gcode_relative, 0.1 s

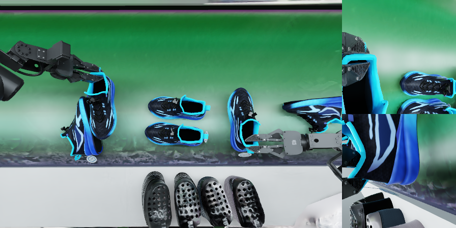R 279 -292 166, -3 85 -53, -100 2 9, 17. L 543 262 163, 3 -62 -79, -100 -5 0, 18. Camera 306 -7 850, 13 0 -99, 0 -100 0

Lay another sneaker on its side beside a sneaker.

T1 G91 G1 X2.6 Y-3.4 Z7.7 A-0.9 B0.5 C-0.4 S0.0
T2 G91 G1 X-4.3 Y4.8 Z6.0 A1.5 B1.3 C0.3 S0.0
